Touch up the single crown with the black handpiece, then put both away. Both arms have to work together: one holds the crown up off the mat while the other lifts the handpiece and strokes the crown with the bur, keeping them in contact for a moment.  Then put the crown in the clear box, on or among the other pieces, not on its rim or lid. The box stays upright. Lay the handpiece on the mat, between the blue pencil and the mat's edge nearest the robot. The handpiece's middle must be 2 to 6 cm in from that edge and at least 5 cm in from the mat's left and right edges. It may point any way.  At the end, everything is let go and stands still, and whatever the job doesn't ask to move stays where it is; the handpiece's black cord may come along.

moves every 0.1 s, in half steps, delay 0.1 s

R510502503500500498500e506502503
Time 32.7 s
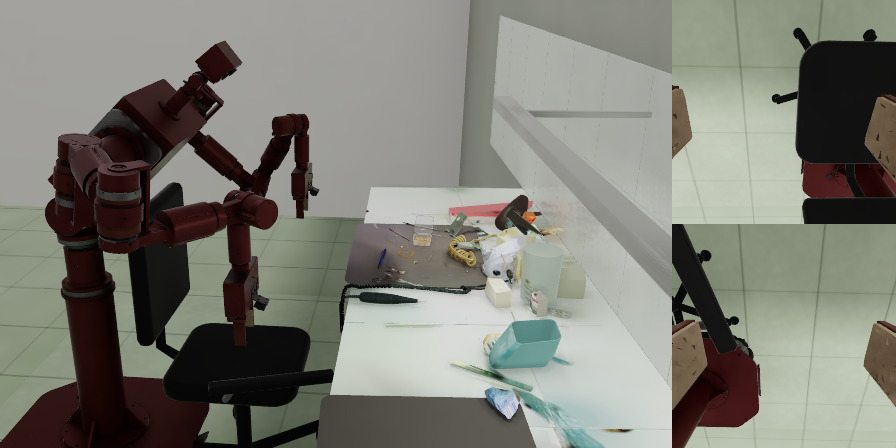C520 R449683585501600501490501400074e409602528 L473684786500600498486498401074e437665815

R537506510495500494500e528504517
R575514522492502487500e552510532
R609518538492502479500e572516550
R635520557491500473500e584520569
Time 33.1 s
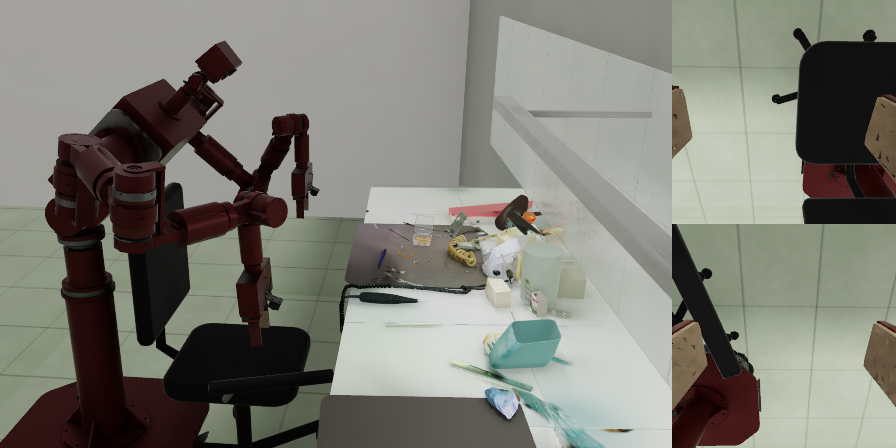C520 R464685589510599497488498401074e417605535 L473684786500600498486498401074e437665815

R652518577490500469500e595524588
R656514597490500465500e595526606
R652506617492500463500e590526620
R644498634494498462500e580526632
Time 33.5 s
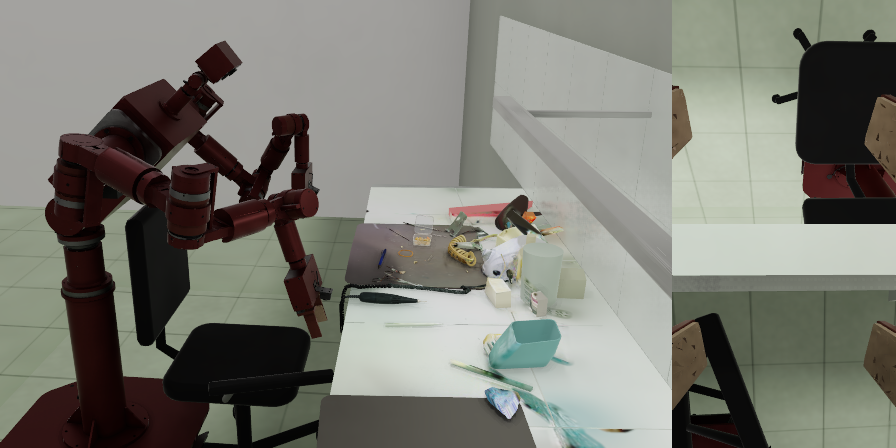C520 R493688605533594491486495401074e433609552 L473684786500600498486498401074e437665815

R629490644496496462500e566524635
R608482651498494464500e550520635
R587476647498494468500e537516631
R566474635501494472500e524512618
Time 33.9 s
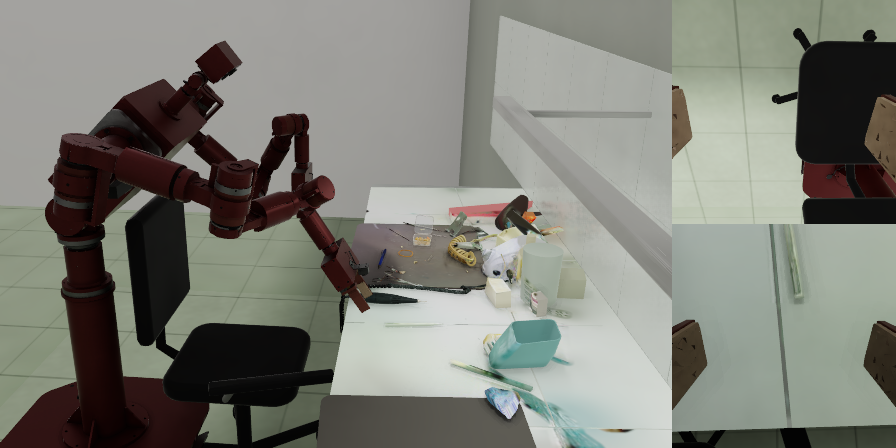C520 R520686635557581490487497401074e446614578 L473684786500600498486498401074e437665815

R545474616501494476500e513508599
R528478589500496482500e507504576
R514486553499498490500e503500546
R504494520e500498518
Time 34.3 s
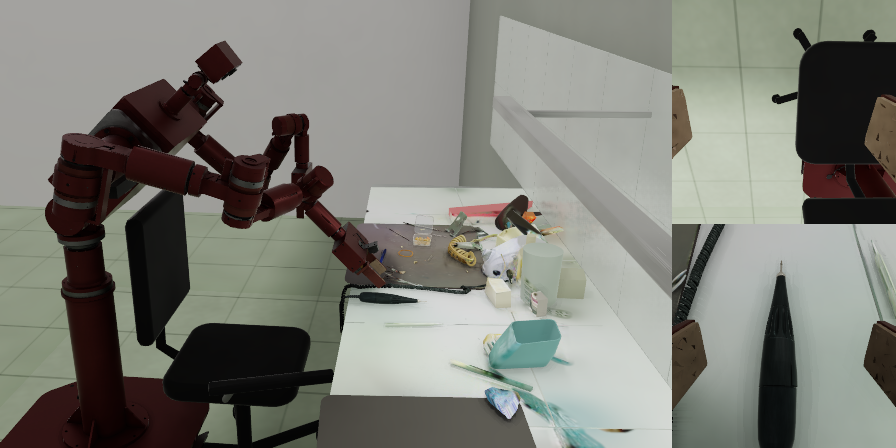C520 R529681656570571493490500401074e449616597 L473684786500600498486498401074e437665815

hold
hold
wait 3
L504500496498502500500e502500498
L514504480496506498500e506496495
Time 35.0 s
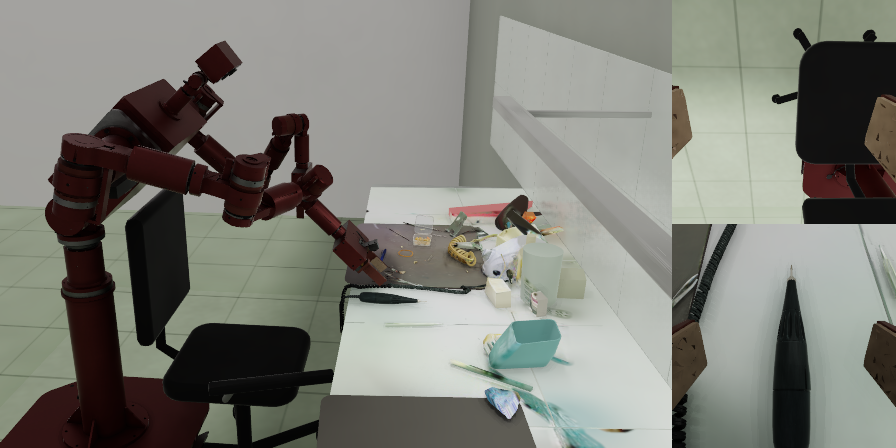C520 R529681658570571493490500401074e449616599 L474684786500600498486498401074e438665815

L530506460490512499500e513494490
L544508441486520498500e519490486
L556510425481524496500e524486481
L566510412477526495500e528484479
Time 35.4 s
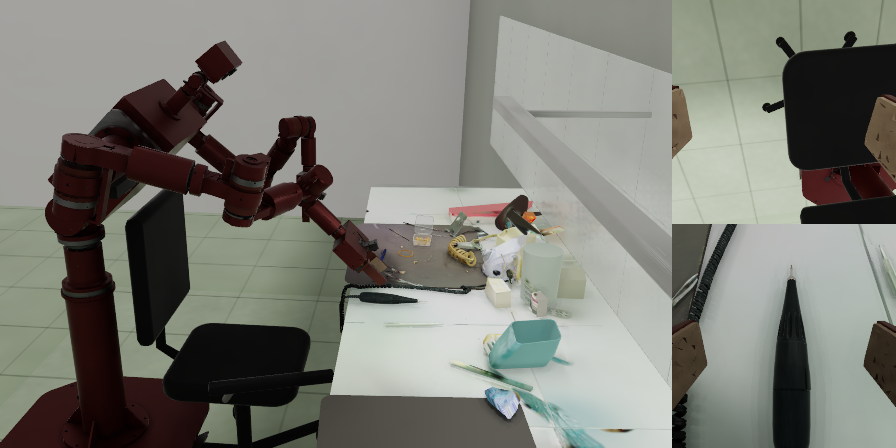C520 R529681658570571493490500401074e449616599 L482686775500599488472489405074e441663812

L575508403475528493500e531480474
L585506396475530489500e533476472
L590506393474530485500e535474472
L596502392474528481500e535472470
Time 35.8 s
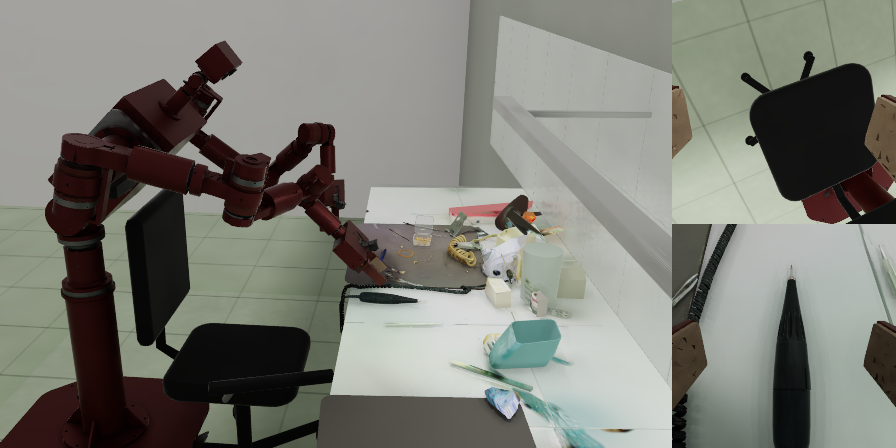C520 R529681658570571493490500401074e449616599 L500688753504595469450475417074e448658807

L601498396475526477500e535470468
L604494404477522474500e533468468
L607492413479520472500e533466468
L608490427482516470500e531466470
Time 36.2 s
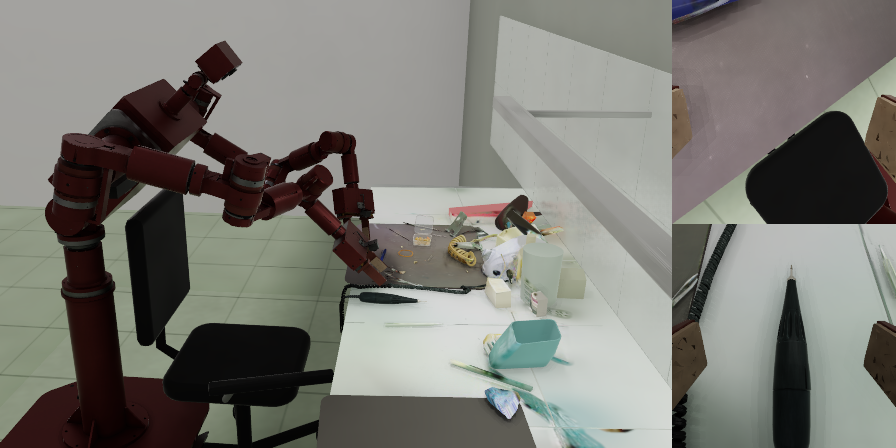C520 R529681658570571493490500401074e449616599 L519688735512588454433473431074e454653801

L606488440486512467500e527466471
L601486452488510467500e523468473
L596482463492508469500e521468473
L588482474497504470500e519470476
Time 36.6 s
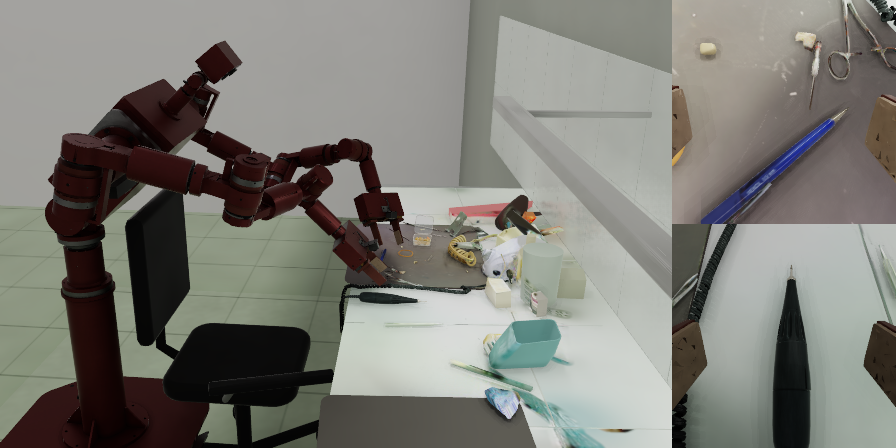C520 R529681658570571493490500401074e449616599 L541685723527578444422484440074e459646795

L577482483497502472500e516474480
L562486493499502478500e512480484
L544488497500502484500e509484487
L526492497499500490500e505490493
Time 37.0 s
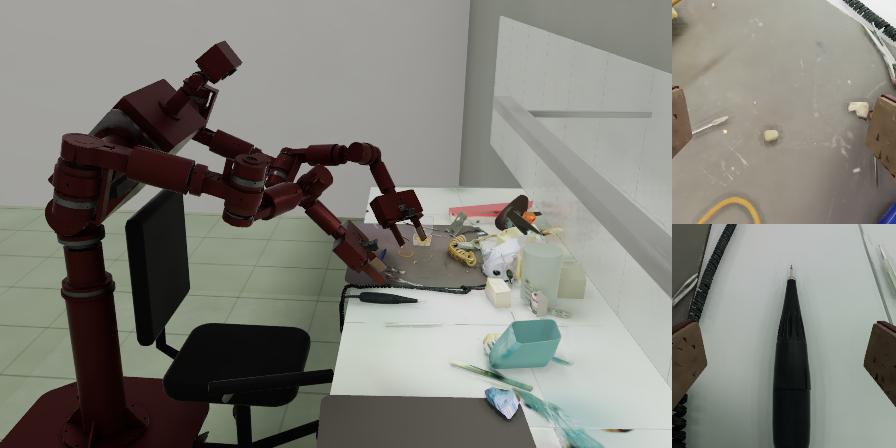C520 R529681658570571493490500401074e449616599 L557682720541571442418500442074e462641791

L508498499e502496498
hold
hold
hold
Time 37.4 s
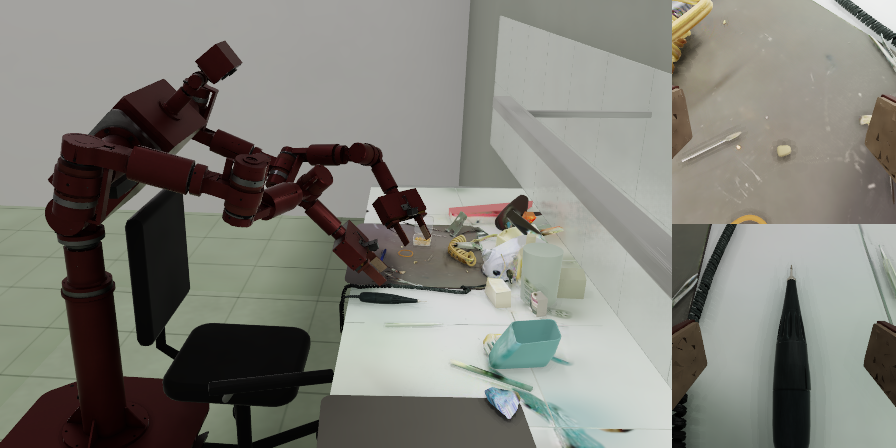C520 R529681658570571493490500401074e449616599 L558682720542570442419501442074e463640790

hold
R498512498500500500495 L500510500500498500482
R498522496500500500495 L500520498502496500482
R500518496 L498516498502498502494
R500516498500500500494 L498514498500496500481
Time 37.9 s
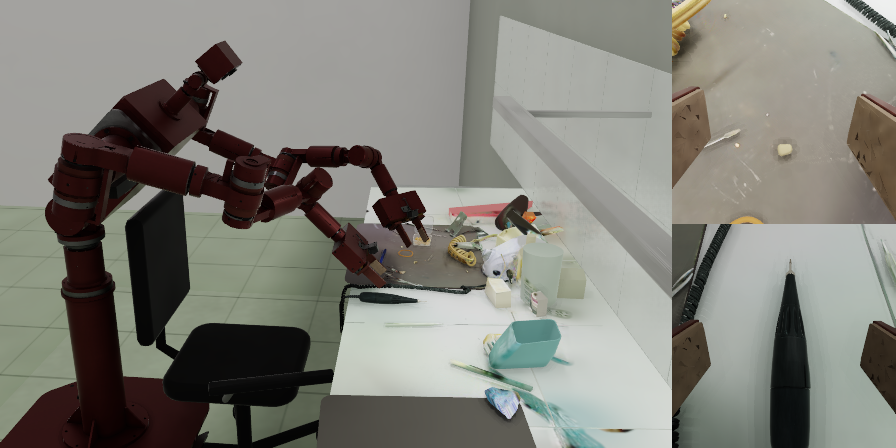C520 R529683657570571493490500401071e449617599 L558684719543570443420500440058e462641790

R498520498500502500494 L498516498500494500482
R498520498 L498518498500496500494
R500518498500500500494 L498516498500496500481
R500516498500500500494 L498516500500496500481
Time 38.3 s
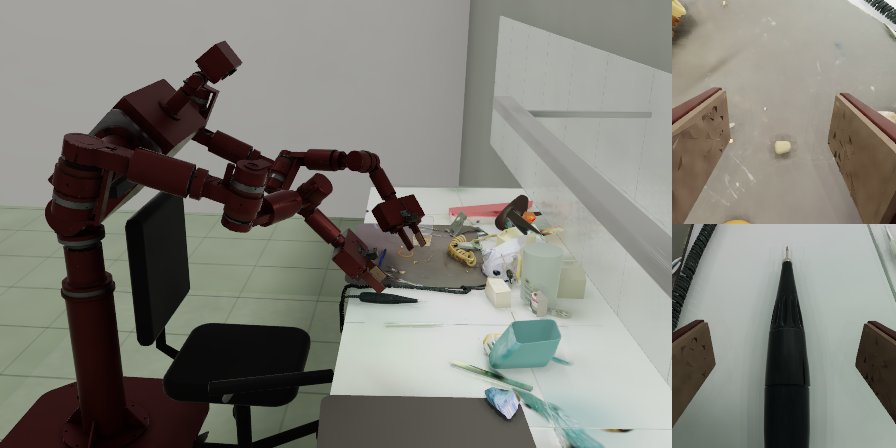C520 R529687657570571492489500401065e448619599 L558687719544570445422500438035e461643790

R500514498 L500514500500498500493
R500514498 L500512500
R500514500500500500494 L498510498500498500500
R500512500500500500494 L498510500
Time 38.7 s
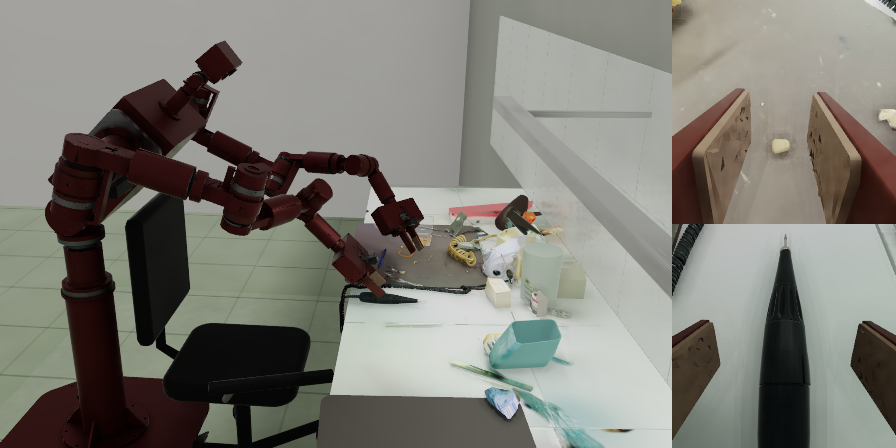C520 R529690656570571492489500401060e448621599 L558689719545570445423500436022e460644789

R500510500 L500510500
R500510498 L500508500
R500508498 L500508500
R500508500 L500508500
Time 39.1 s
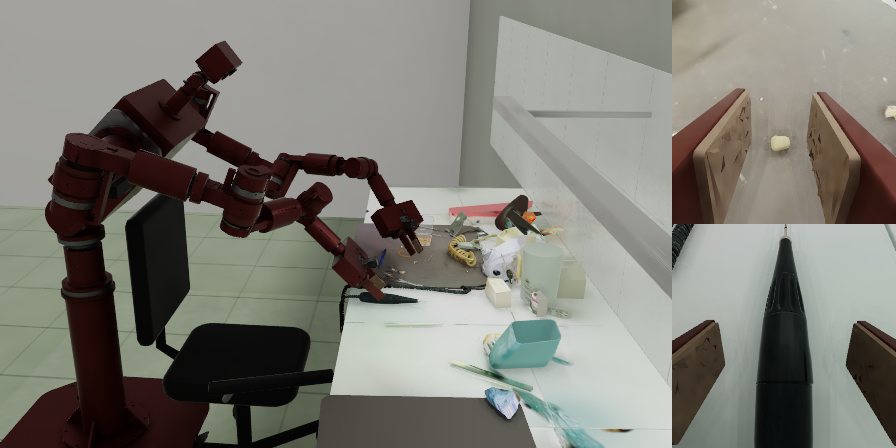C520 R529692656570571492489500401057e447622600 L558691719546570445423500436022e460645789

R500506500 L500506498
R500506500500500500494 L500506500
R500506500500500500494 L500504500
R498506500 L498504500
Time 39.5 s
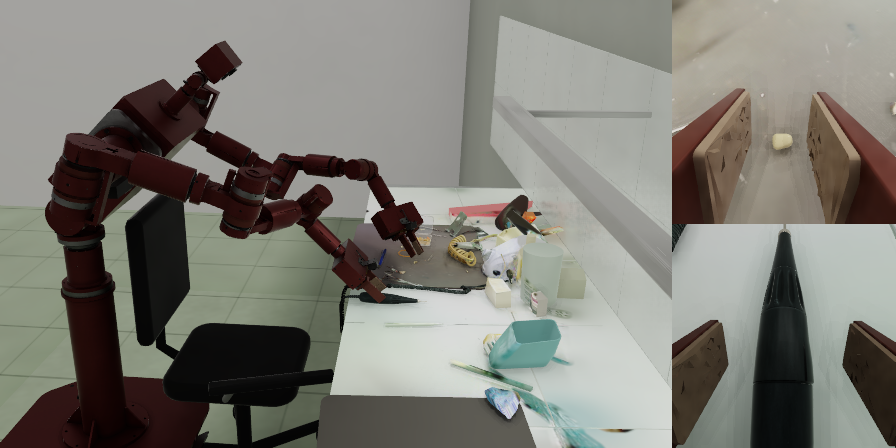C520 R529694656570571492489500401052e447623600 L558692719546570446423501436022e460645789

R500504500 L498504500
R500504500 L500506500
R500506500e496514500 L500504500
R500506500e496514500 L500504500
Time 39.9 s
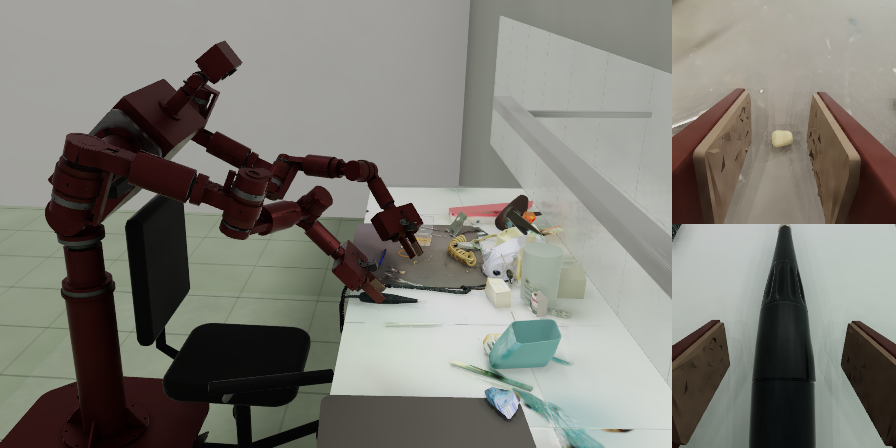C520 R529695656570571492489500401052e447624600 L558693719546570446423501436022e459645789

R500506500 L500504500
R500504498 L500504500
R500504498 L500504500
R500506500 L500506500
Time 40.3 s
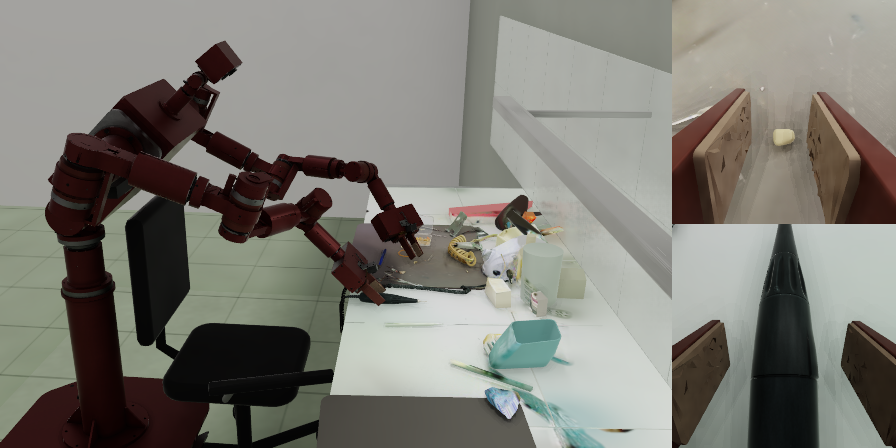C520 R528696656570571492489500401052e447625600 L558694719546570446423501436022e459646789

R500504500 L500504500
hold
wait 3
L498502498
L498504498
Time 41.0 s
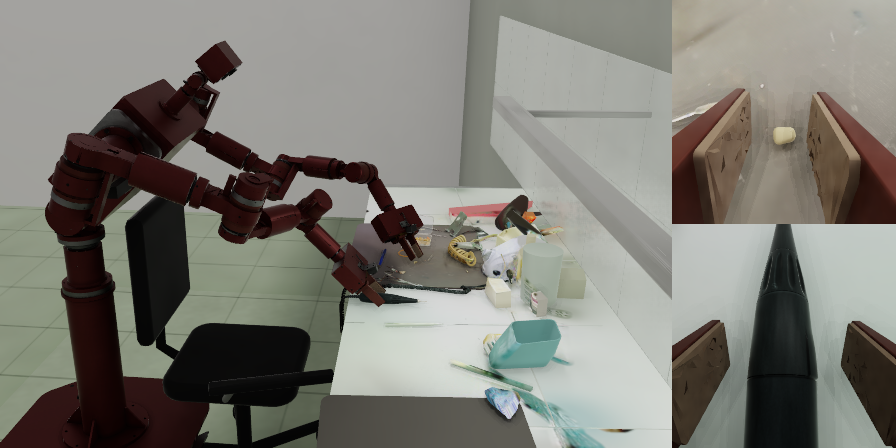C520 R529696656570571492489500401052e446626600 L558695719546570446423501436022e459646788

L500504500
L500504500
L498504498
L498504498
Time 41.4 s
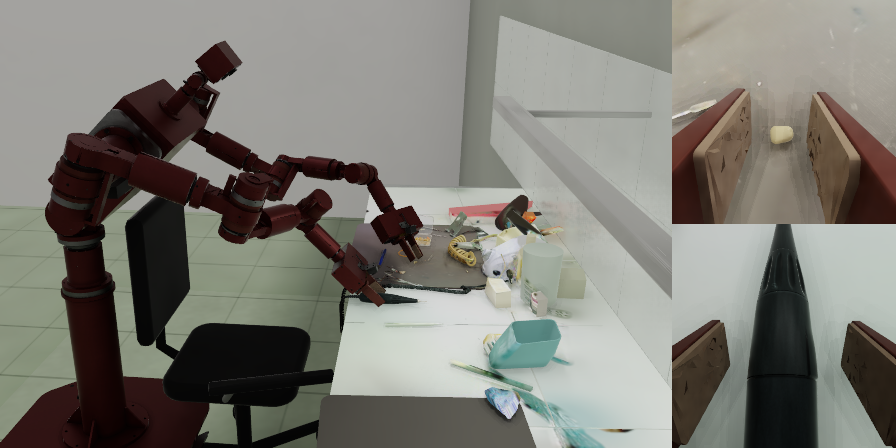C520 R528696656570571492489500401052e446626600 L557695719546570446423501436022e459646788

L500506500
L500506500
L500504500
L500504500
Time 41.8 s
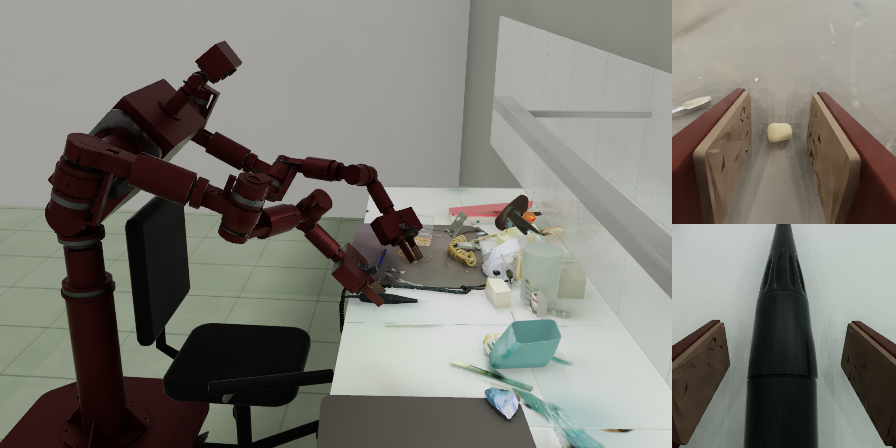C520 R528696656570571492489500401052e446626600 L557696719546570446423501436022e459646788

L500504500
L500504500
L500504500
L500504500
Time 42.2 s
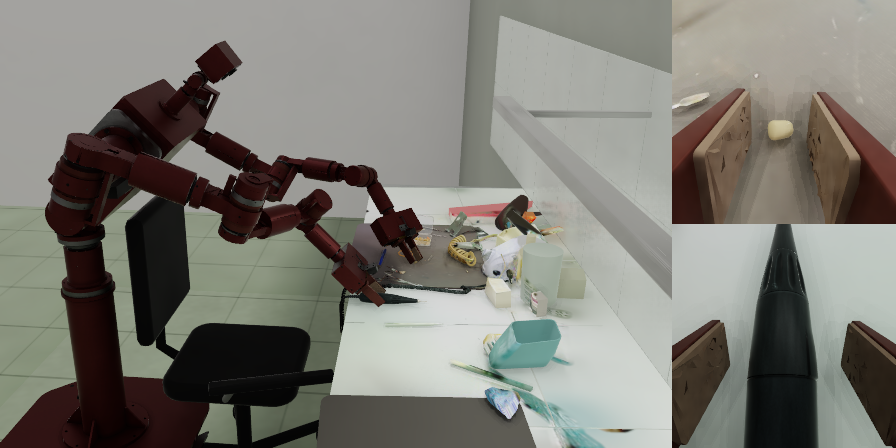C520 R528696656570571492489500401052e446626600 L558697719546570446423501436022e459646788

L500500500
hold
hold
hold
R500500500500500500460 L500500500500500500478
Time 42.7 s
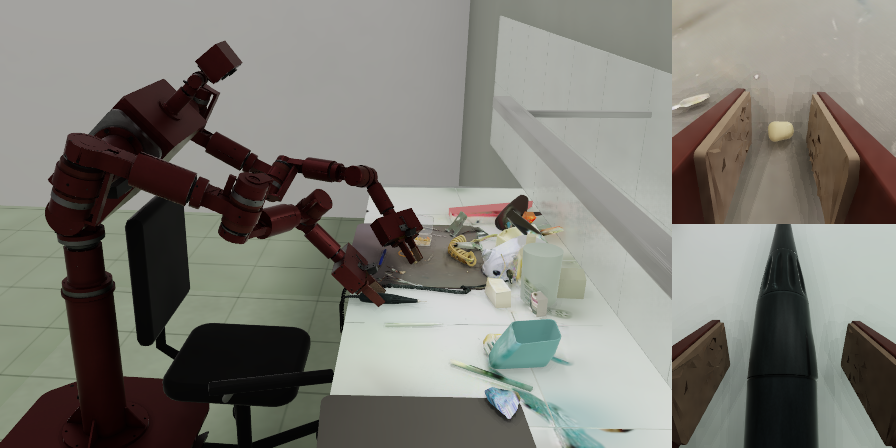C520 R528696656570571492489500401052e446626600 L558697719546570446423501436022e459646788

R500500500500500500460 L500500500500500500478
R500500502500500500473 L500500500500500500492
R500500500500500500474 L500500500500500500492
R500500500500500500474 L500500500500500500492
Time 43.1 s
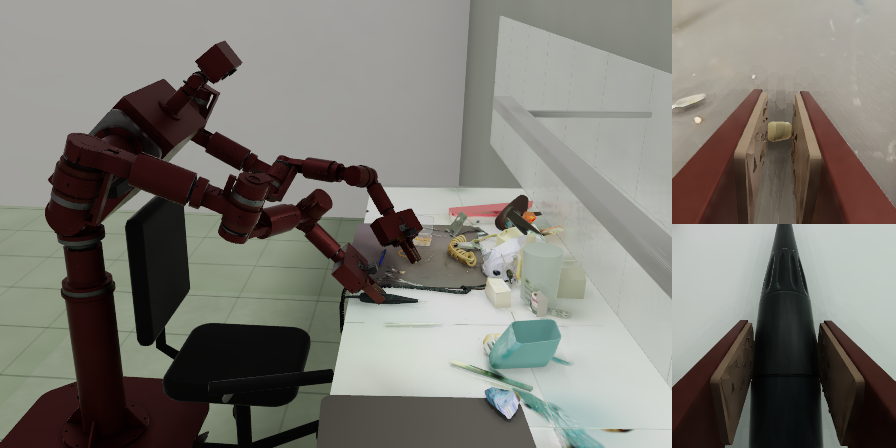C520 R529696656570571492489500401027e446626600 L557697719546570445423500436009e459646788

R500500500500500500474
R501490506500496500490 L500494500
R499480512500492500490 L500488500
R500476514500490500490 L500488500
R502474514500490500490 L502488500
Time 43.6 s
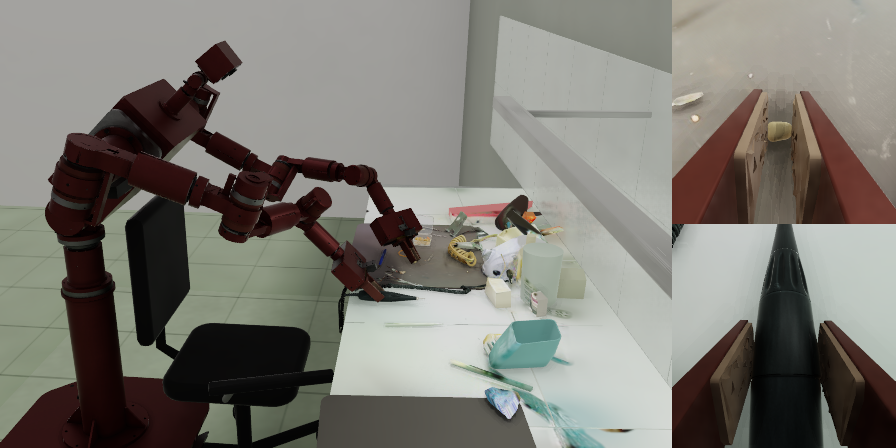C520 R528695658570571495492500400027e447625599 L557696719545570445423500436009e459646788

R503472528500480500490 L498476500500502500492
R503468540500470498490 L496466498500506500492
R503468542502466498490 L494464499500508500492
R502472538502466500490 L492462497500508500492
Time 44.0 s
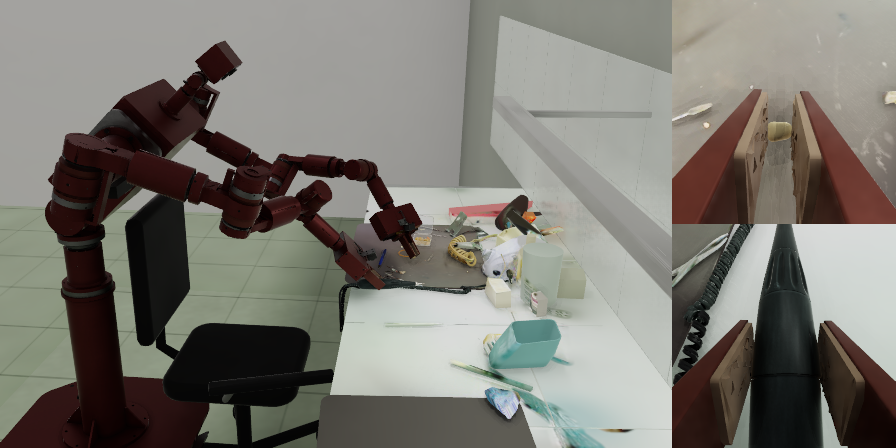C520 R528688666570571509514500401027e448621596 L556691719543571445421500439009e460645790

R504474534500468500490 L490462497500510500492
R502474534500468500490 L488462497500512498492
R502472536502466500490 L485464496500512498492
R502472536502468500490 L483466496500512500492
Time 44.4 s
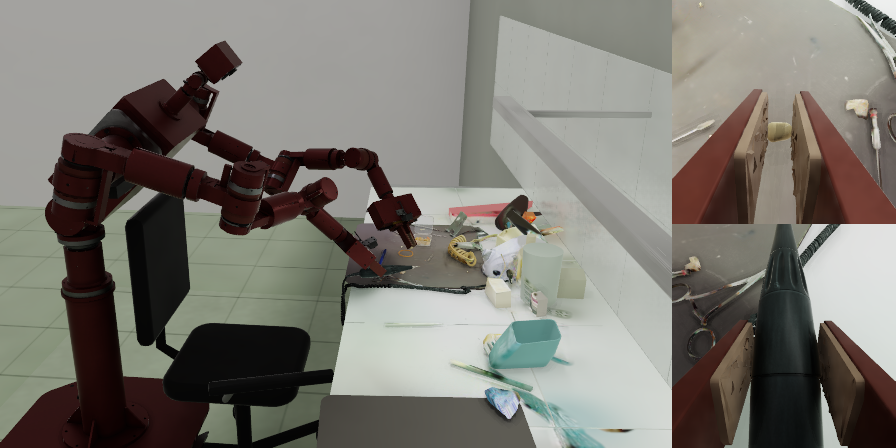C520 R528683673566571525535500406027e448618592 L553684718540571442417501445009e461643791

R502472536502468500490 L483464496498510500492
R500474536502468500490 L483462496498510500492
R502472538502468500490 L483464496500510500492
R503470540500468502490 L483464496500510500492
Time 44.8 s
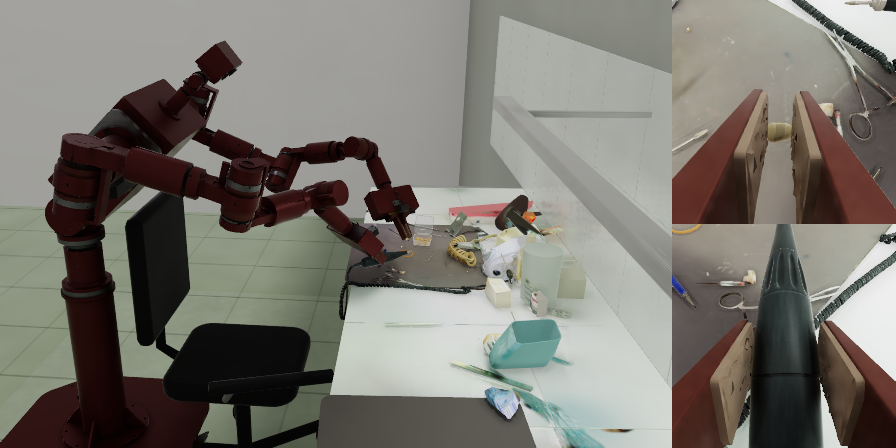C520 R529678680558571540558499418027e448616591 L550677717535571438413500451009e462641793

R501478528502480502490 L490476497500506500492
R498488518502492500490 L496490498
R499494510500494500490 L498494500
R501494508 L498494500500502500492
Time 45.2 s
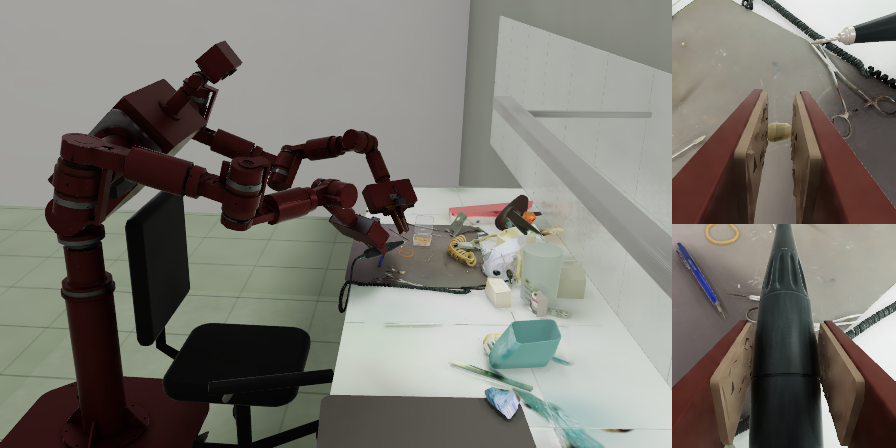C520 R529674685552571548568500427027e449616593 L548673716532571437411500455009e463640794

R501494508500496500490 L498496500
R499494508 L498494498
R501494506500496500490 L498494498
R501494506 L500496500
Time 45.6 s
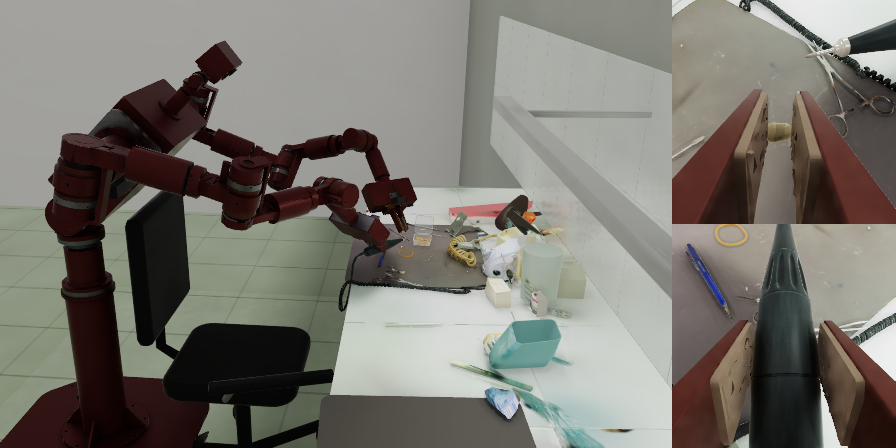C520 R529673686551571549570500429027e449616594 L547672716532571437410500456009e463639794

R501496506502498500490 L500496500
R501496506500496500490 L500496500500502500492
R500496504 L500496500
R498496504 L500496498
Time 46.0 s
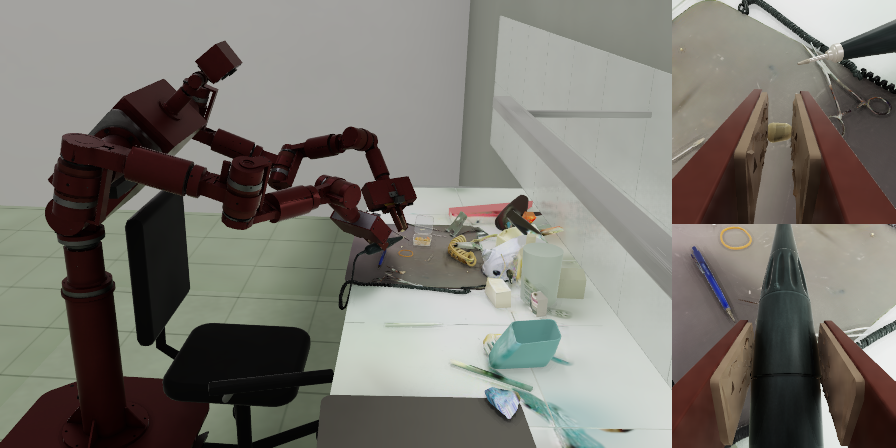C520 R529672687549571550572500430027e449616595 L547671716531571437410500456009e463639794

R499496506502498500490 L498496500
R500496504502496500490
R500496504 L500496500
R500498504500498500490
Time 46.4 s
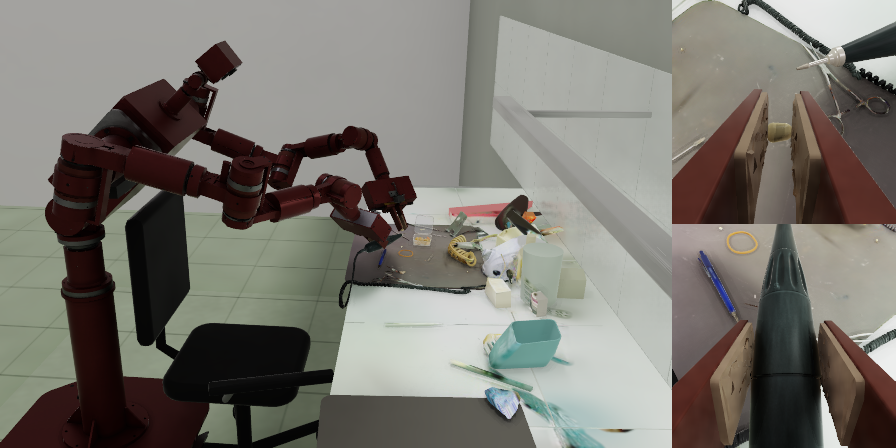C520 R529671688549570552573500432027e449616595 L547671716531571437410500456009e463639794

R500498504 L500498498
R501496506500498500490 L498496498
R501496506500496500490 L498496500
R498498504 L500498500500502498492
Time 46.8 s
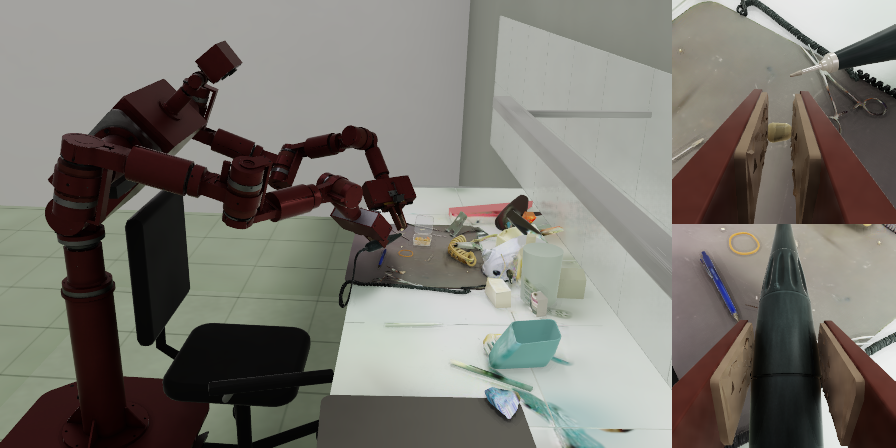C520 R529670689548570553574500433027e449616596 L546670716531571436410500456009e463639795

hold
hold
hold
hold
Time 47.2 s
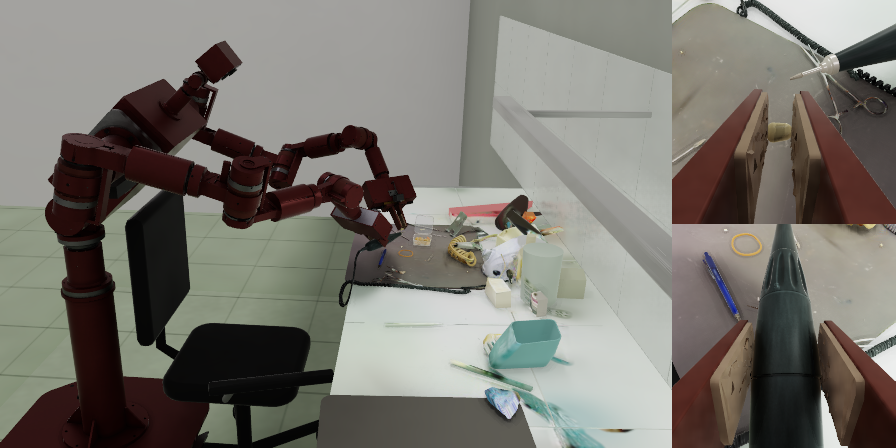C520 R529670689547570553575500433027e449616596 L546670716531571436410501457008e463639795

L500498498
L499498494
L499498494
L499498494
L500498496
L498498496
L498498496
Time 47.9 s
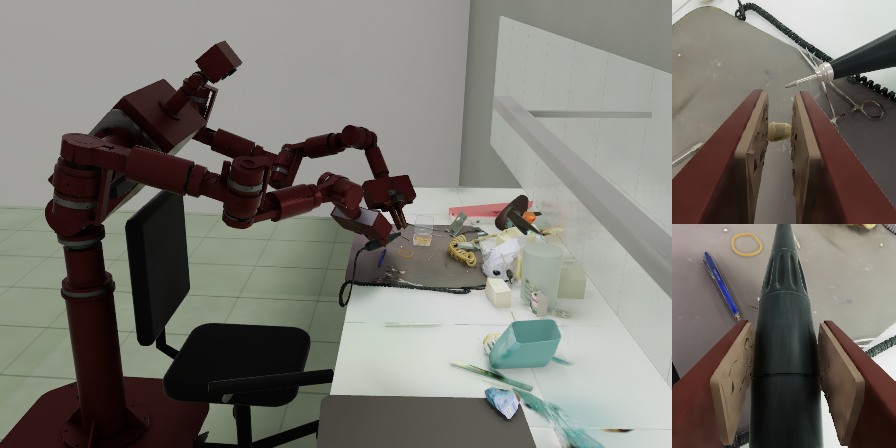C520 R529670689547570553575500433027e449616596 L546670715531570436410500457008e463639794

L500498496
L502500496
L501500494
L501498494
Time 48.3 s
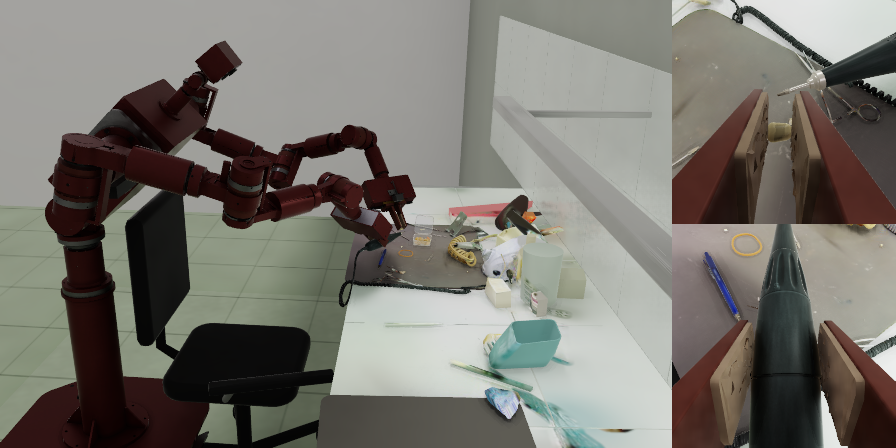C520 R529670689547570553575500433027e449616596 L546670714531570436410500457008e464639794

L501498494
L502498496
L502500496
hold
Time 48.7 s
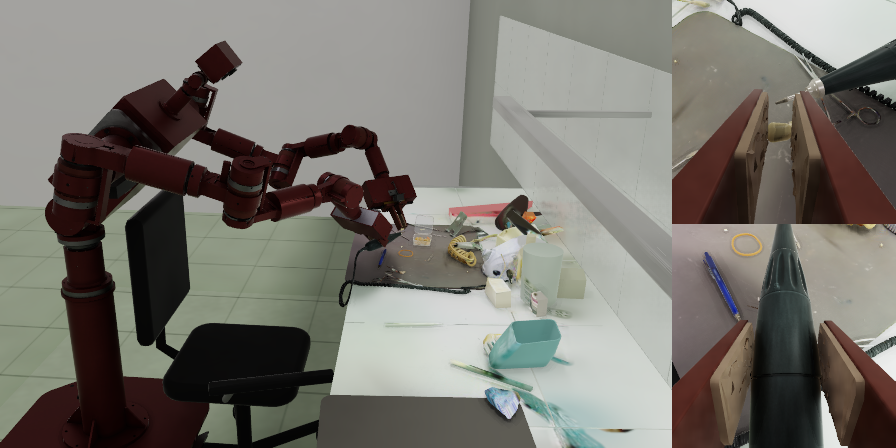C520 R529670689547570553575500433027e449616596 L546669713531570436410500457008e464638793

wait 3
L500500498
L502500496
L502502496
L502502496
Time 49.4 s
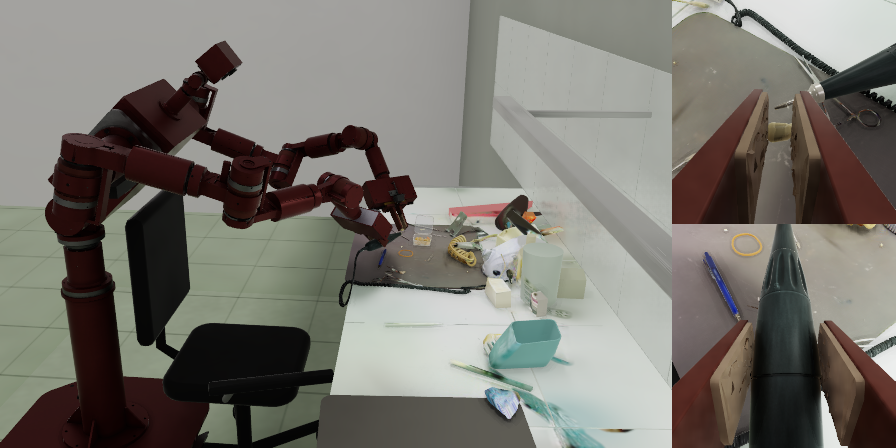C520 R529670689547570553575500433027e449616596 L546669712531570436410500457008e464638792

L502502496
L502500496
L502500496
L502500496
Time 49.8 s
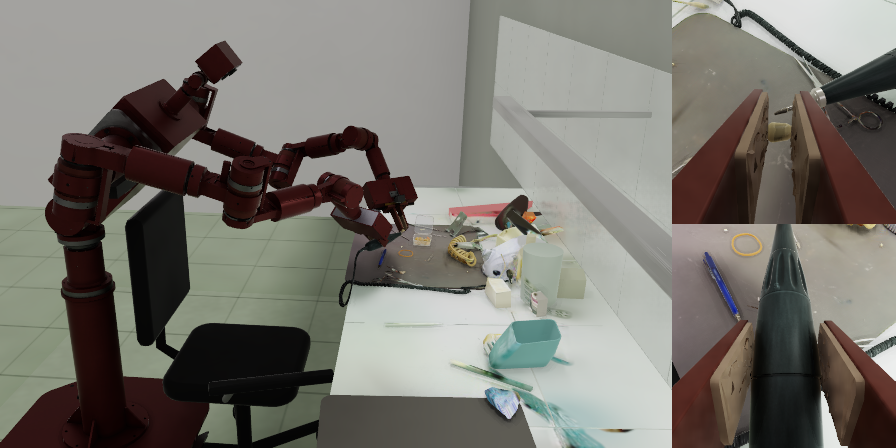C520 R529670689547570553575500433027e449616596 L547670711531570436410500457008e464638791

L502500496
L502500496
L502500496
L503500494
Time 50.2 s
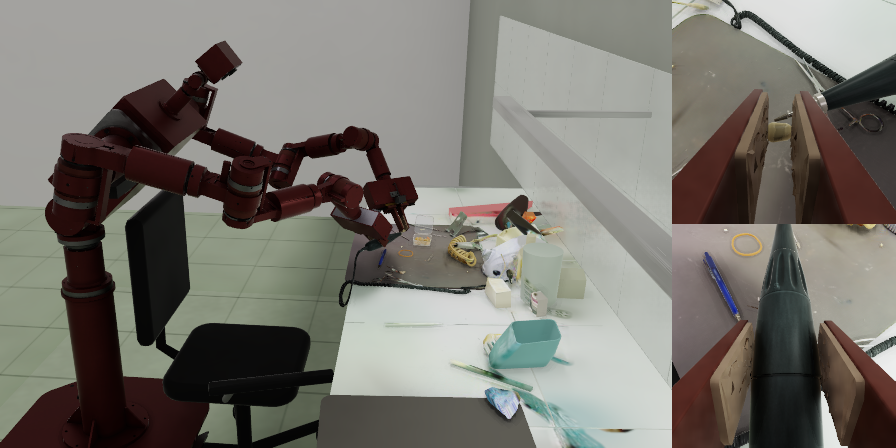C520 R529670689547570553575500433027e449616596 L547670711531570436410500457008e464637790

L503500494
L502498496
L502500496
L500500500
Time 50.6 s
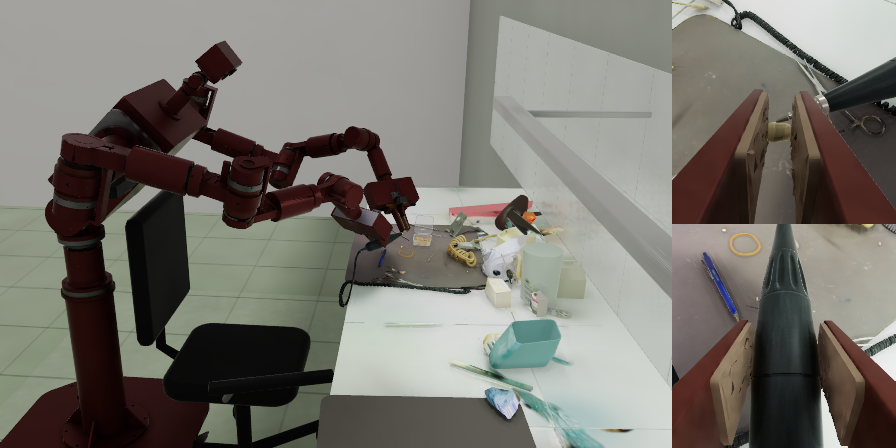C520 R530671689548570553574500433027e449616596 L548670710531571436410500457008e464637790

L500500500
hold
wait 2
R502500500
hold
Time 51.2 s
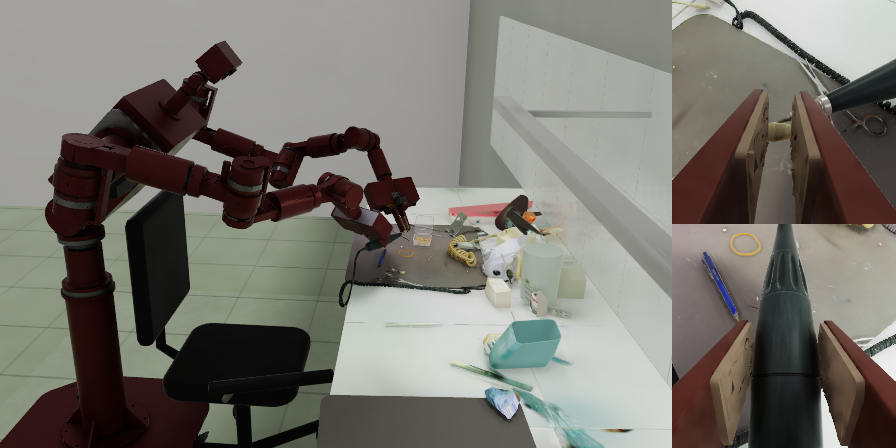C520 R530670689548570553574500433027e449616596 L548670710531571436410501457008e465636790

R502500502
R502500502
R502500502
R504500502
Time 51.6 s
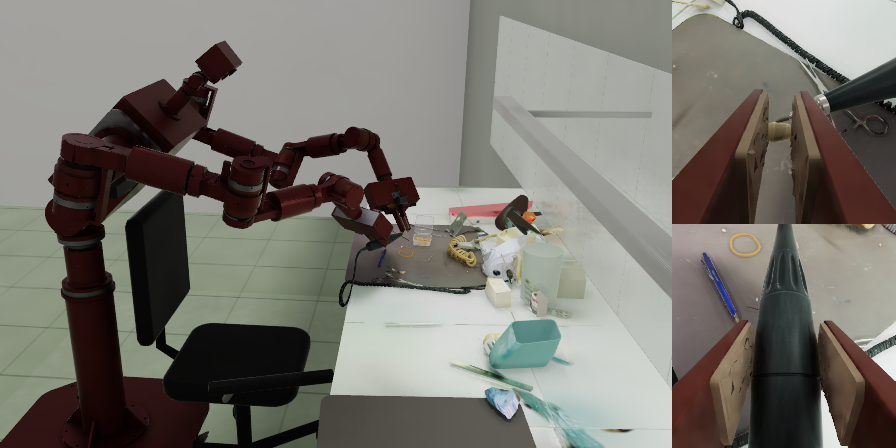C520 R530671689548571553574500433027e449616596 L548670710531571436410501457008e465636790

R502500502
R498500500
R498500498
R498500498
